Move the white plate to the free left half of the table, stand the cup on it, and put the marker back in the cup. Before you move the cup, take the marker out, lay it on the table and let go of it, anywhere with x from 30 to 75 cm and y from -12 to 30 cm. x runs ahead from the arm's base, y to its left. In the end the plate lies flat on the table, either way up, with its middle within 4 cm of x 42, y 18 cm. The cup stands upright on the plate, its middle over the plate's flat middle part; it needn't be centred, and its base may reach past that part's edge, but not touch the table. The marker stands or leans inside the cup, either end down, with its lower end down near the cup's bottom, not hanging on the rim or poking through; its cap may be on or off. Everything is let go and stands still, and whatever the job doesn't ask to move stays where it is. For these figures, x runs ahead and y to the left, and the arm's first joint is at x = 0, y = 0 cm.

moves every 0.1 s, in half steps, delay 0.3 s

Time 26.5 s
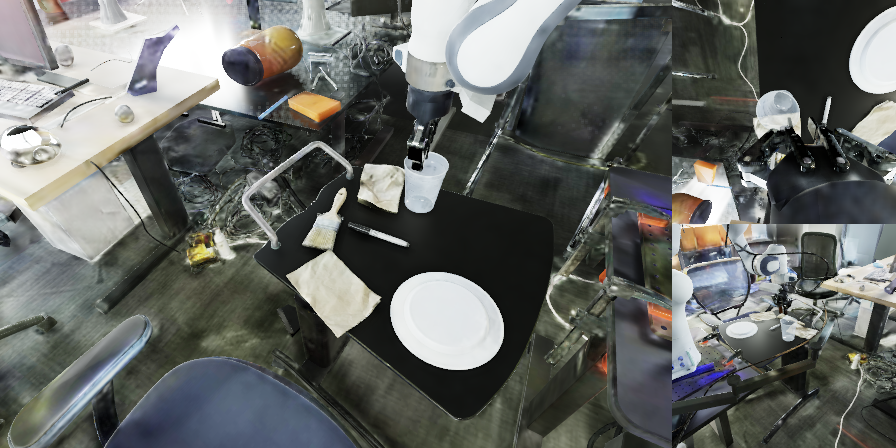C544 R539606402504599511457511411034e610465344

hold
hold
R503498503
R503498503
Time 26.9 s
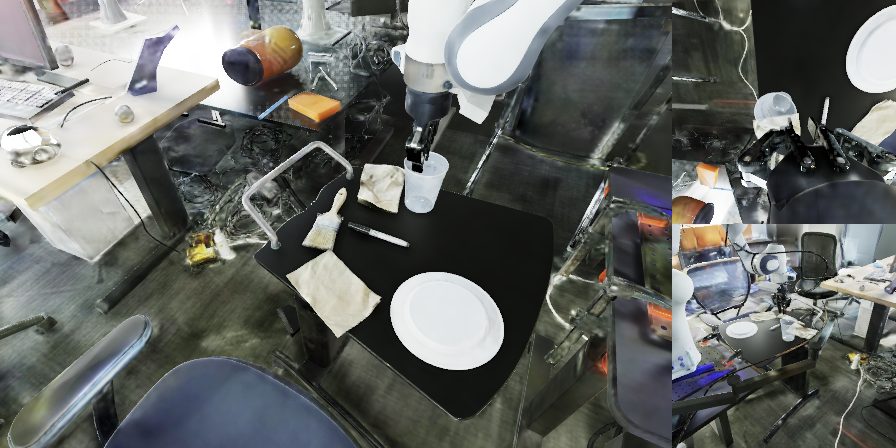C544 R538606400506599511455512412034e610465343

hold
hold
hold
hold
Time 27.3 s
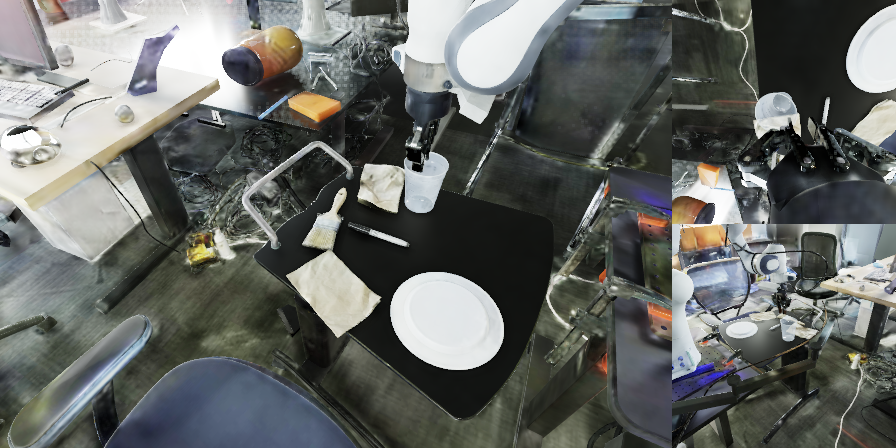C544 R539606400506599511454513412034e610465343

R504520501
R506538502
R506552502
R503562505
R498564508
R494562506498500506500
R490546505498500508500
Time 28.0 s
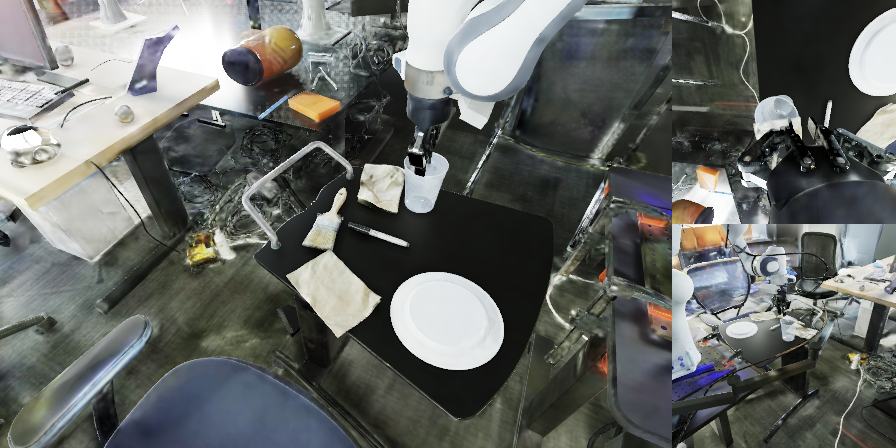C544 R540609401508599511455514412034e608467344

R487530502498500508500
R483516501498500508500
R484508499497500510500
R484506497497500510500
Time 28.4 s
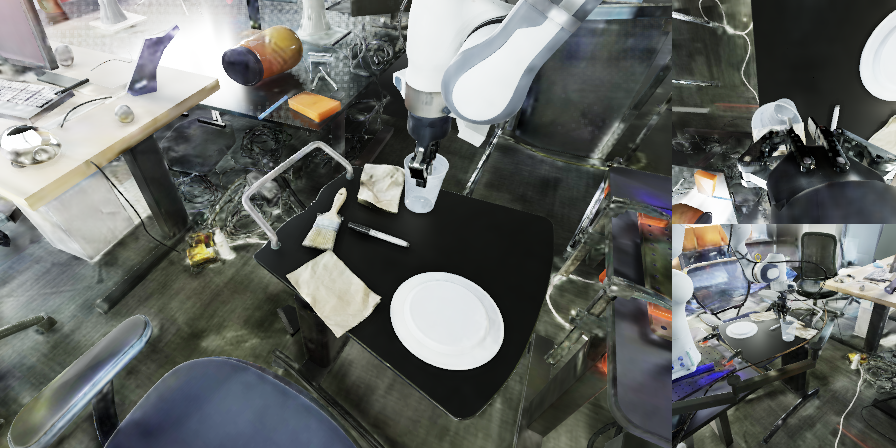C544 R542616402509599512455515412034e604470345

R486506498496500507500
R489508496496500507500
R489508496496500507500
R489508496496500507500
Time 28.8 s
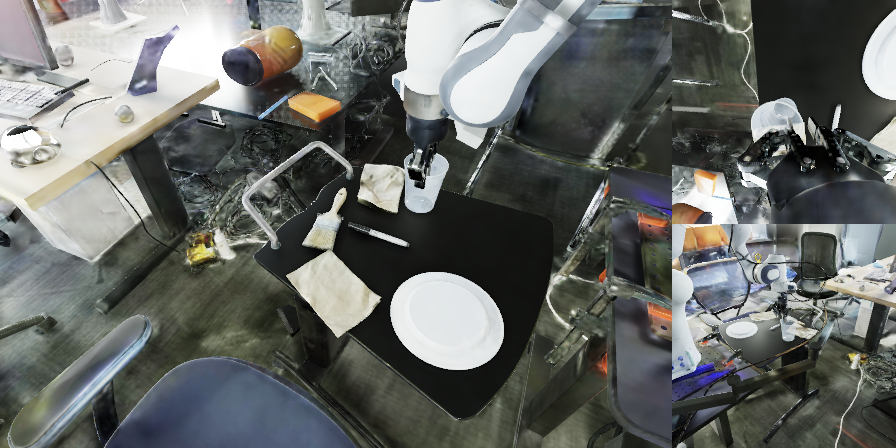C544 R541617402509599513455515412034e603471345

R489508494496500507500
R489508494496500507500
R490506497498500508500
R492506499498498506500
R494506500498498506500
R494506500
R494506500
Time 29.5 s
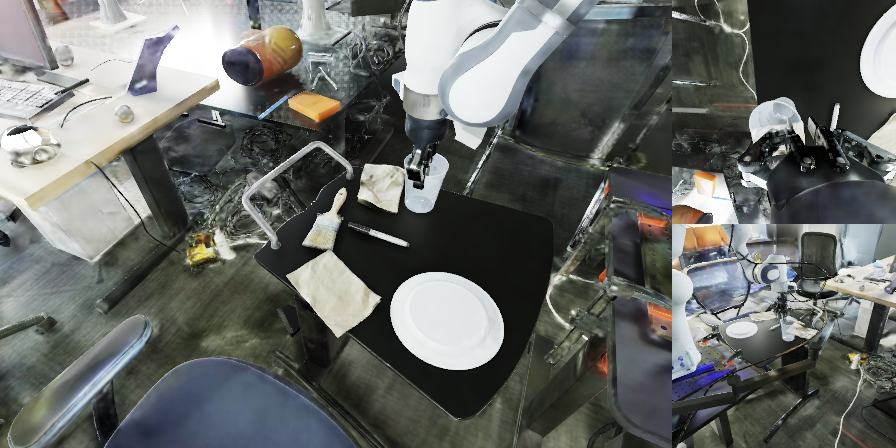C544 R541617402508599512454514412034e603471345

R494506498
R494506498
R494506498
R494506498
R494506498
R496506499
R500504500
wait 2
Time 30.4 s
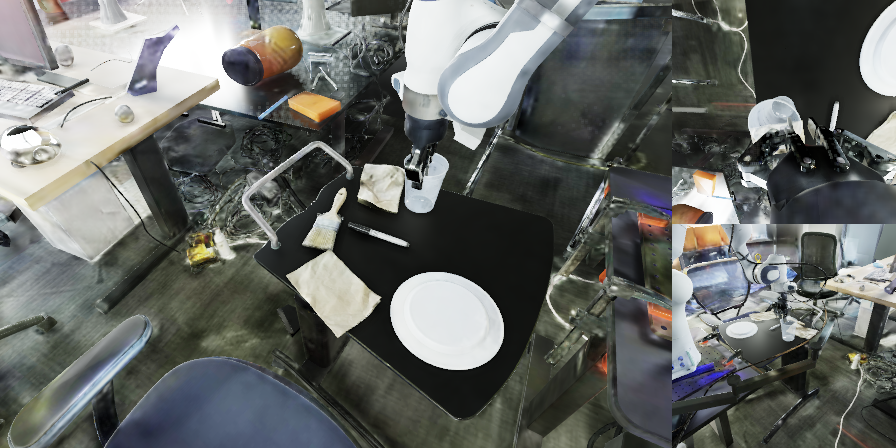C544 R540617402507599511454513412034e603471346

hold
hold
R501500496500500500466
R503500499500500500466
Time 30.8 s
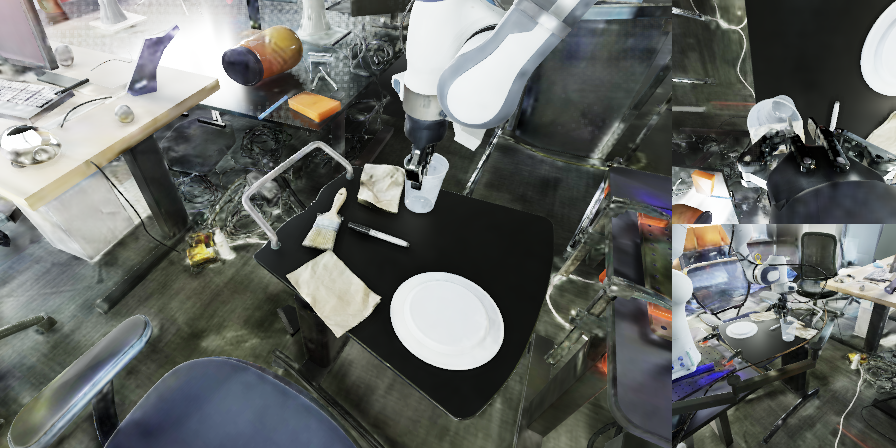C544 R540618402506599511454513412034e603471346

R503500499500500500470
R503500499500500500479
R503500499500500500488
R503500499500500500494
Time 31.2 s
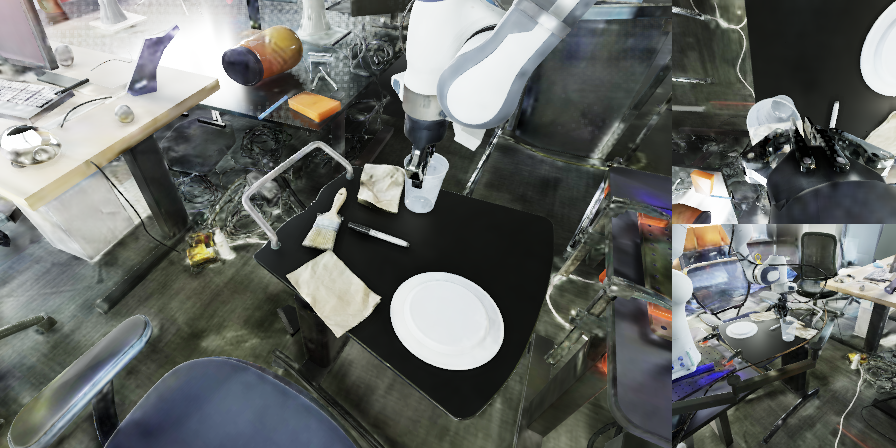C544 R539618402506599511454512412017e603471346

R503500499500500500495
R503500499500500500495
hold
hold
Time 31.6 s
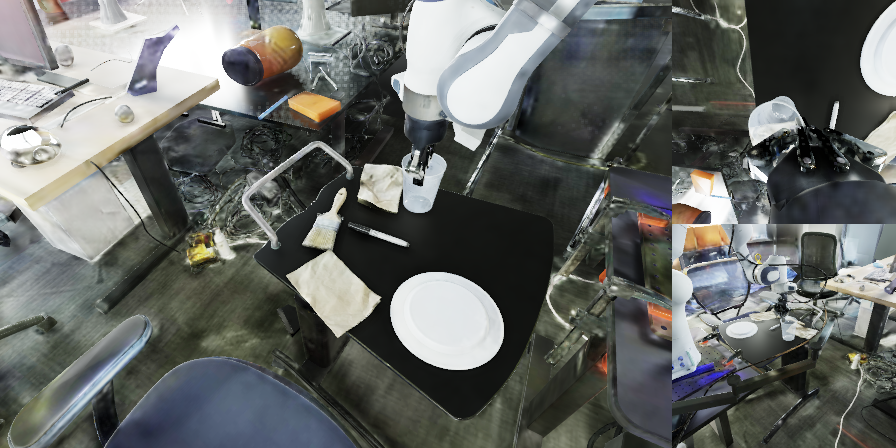C544 R539618402506599511454512412006e603471346

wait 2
R504480495
R502462492
R504444489
R502430486
R506440487
R511454491
R514470496500500494495
R516480501502500492495
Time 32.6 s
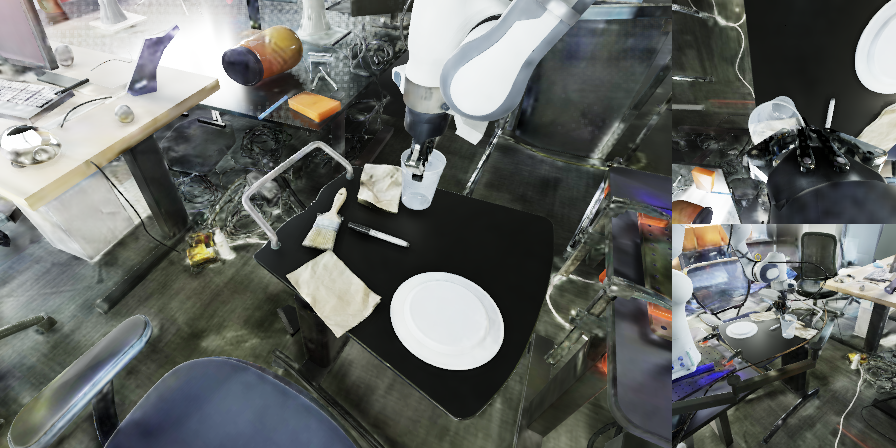C544 R538614401503599511454511412006e605469345

R514486502502500492495
R513486504502500492495
R511484504502500494495
R510484503502500494495
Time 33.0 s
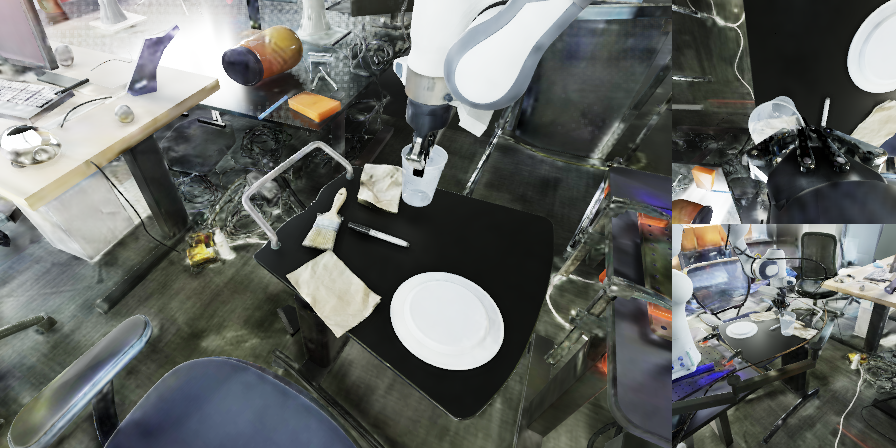C544 R538611400503599510454510412006e608467345

R510484503502500494495
R510484503502500494495
R510484503502500494495
R510484503502500494495
R508484502
R504486501
R502492501
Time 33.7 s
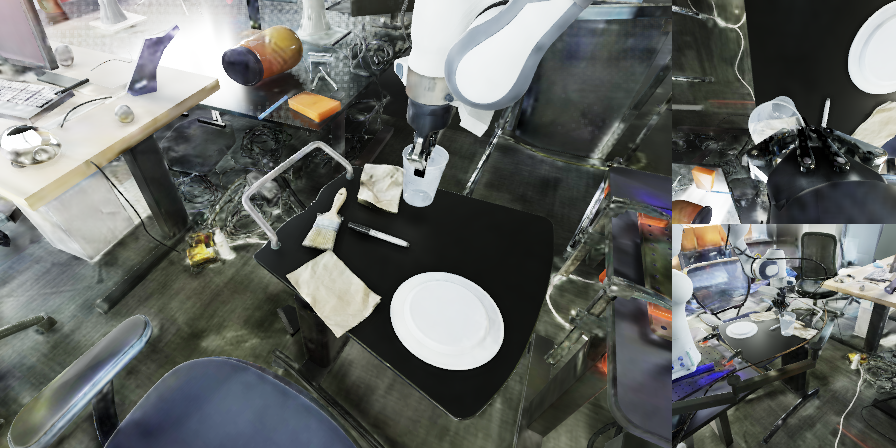C544 R539611400504599510455511412006e608467345

hold
hold
R500504500
R500506500
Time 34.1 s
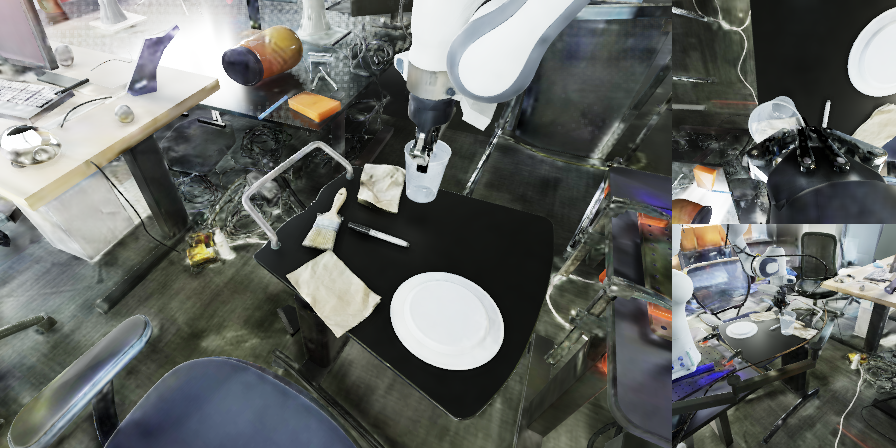C544 R540608400505599510455512411006e609466344

R500506500
R500506500
R499504502
R499504502
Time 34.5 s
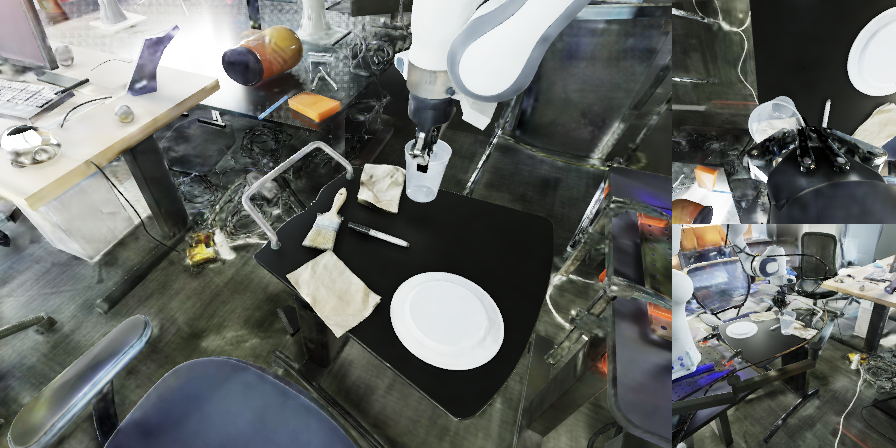C544 R540608400506599510455512412006e609466344

R499504502
R499504502
R498504468
R498504434
R496502383
R495498345
R495492322
R497490314
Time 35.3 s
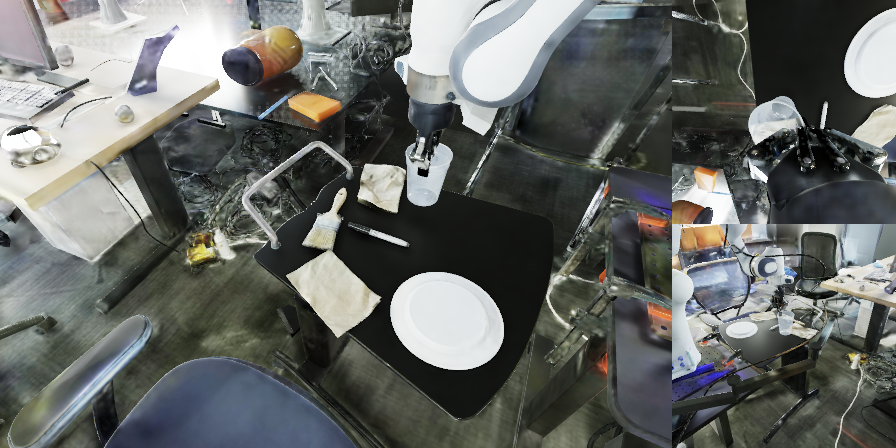C544 R540609395507599511454513412006e609465342

R497490314
R498490317500500506495
R497490320500500506495
R497492320498500506495
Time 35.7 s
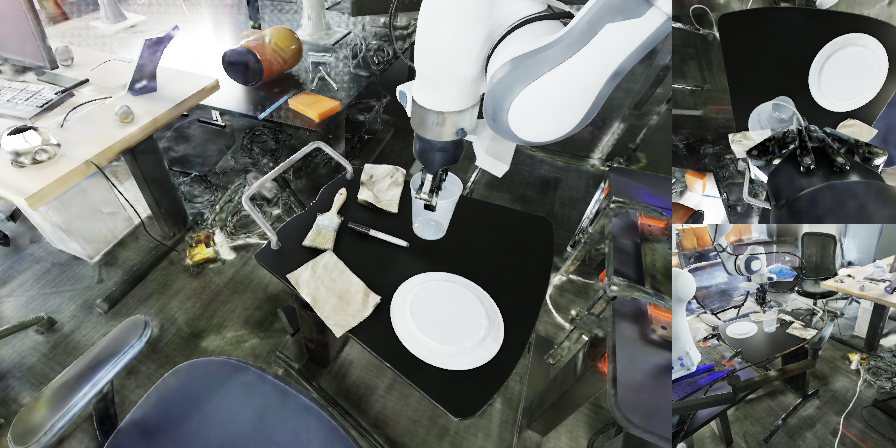C544 R539610369509599511455514412006e612462334

R497498346
R498506369
R499522420
R497538457
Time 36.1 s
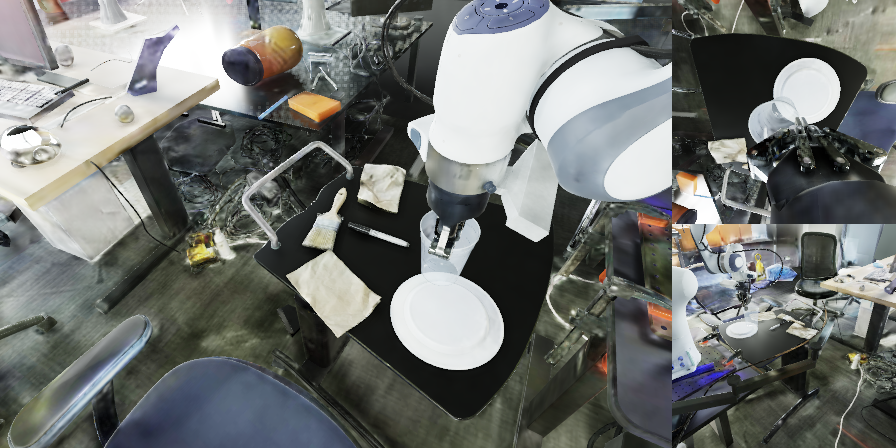C544 R539609341507599512455514412006e615460326

R494536486
R490530497
R488522498
R485514495
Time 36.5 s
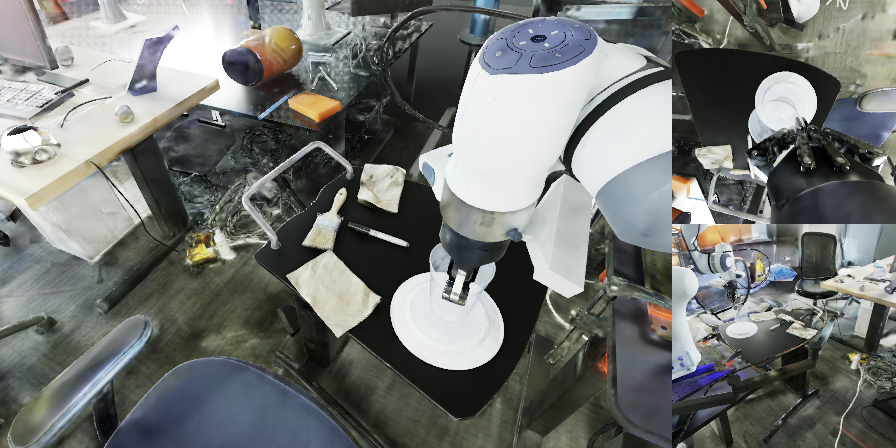C544 R540611328507599511455513412006e615460322

R485510495
R485510495
R485510495
R485510495
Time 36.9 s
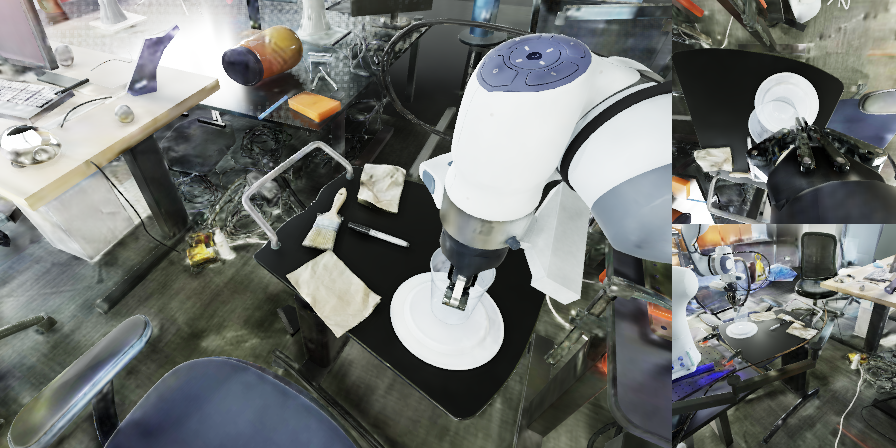C544 R540613328508599512455514412006e614461321

R485510495
R487508496
R490508497
R492504498
R492502498
R492500498
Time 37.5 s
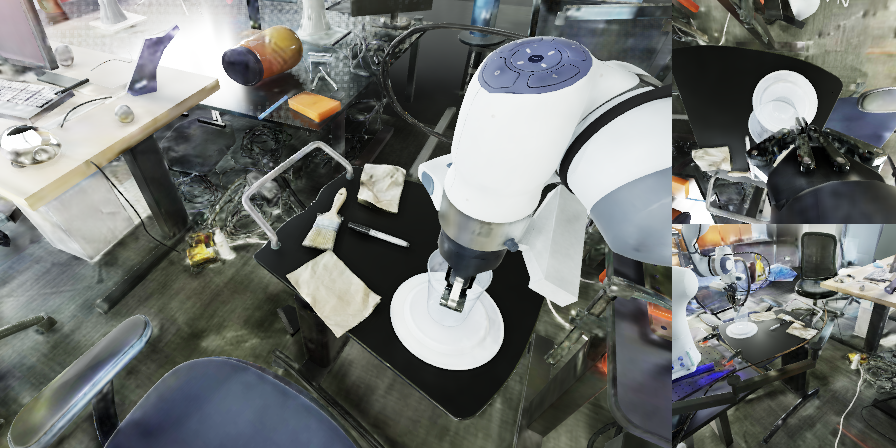C544 R539614328506599511455513412006e613462321

R492500498
R494500498
R494500498
R494500498
R494500498
R494500498
R496502499
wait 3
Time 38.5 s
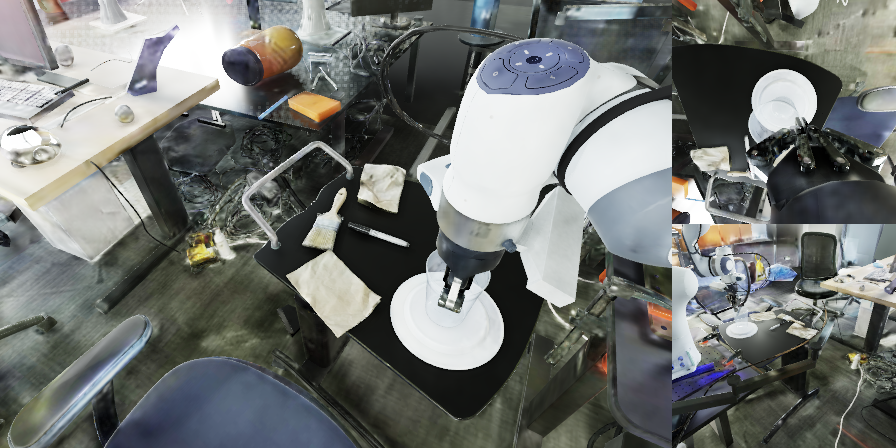C544 R538614328506599511455512412006e613462321

hold
hold
hold
hold
hold
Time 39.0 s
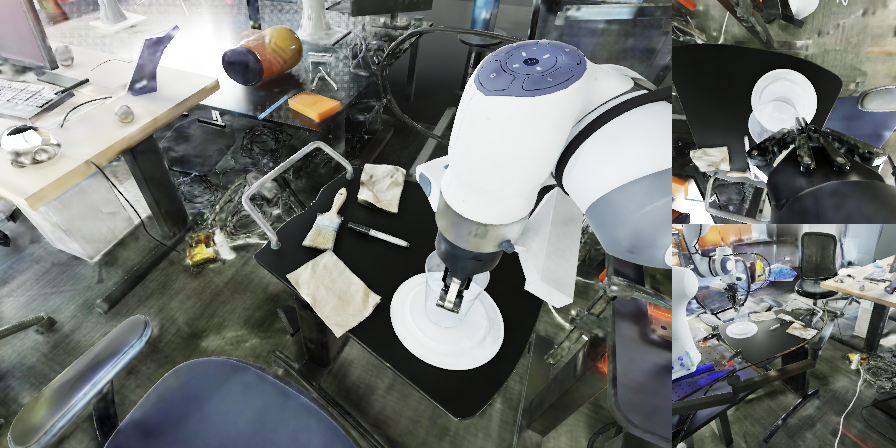C544 R538614328506599511455512412006e612462321

R500498500500500500539
R500498500500500500539
R500498500500500500537
R500500500500500500527
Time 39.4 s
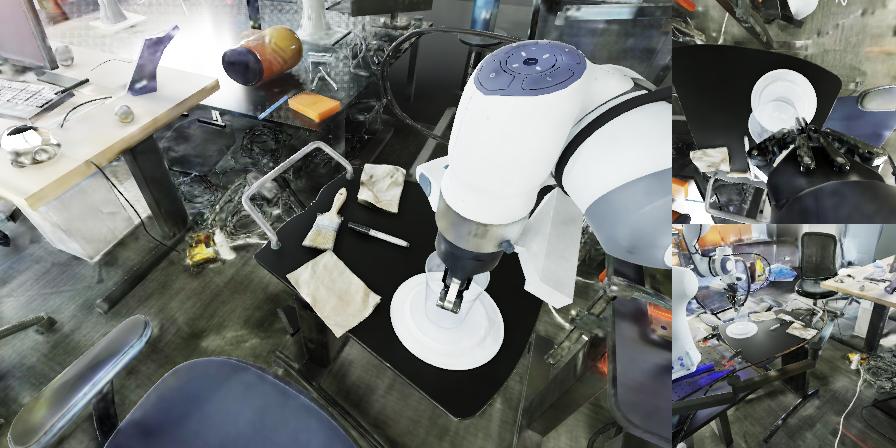C544 R538614328506599511454512412007e612462321

R500500500500500500519
R502500501500500500510
hold
hold
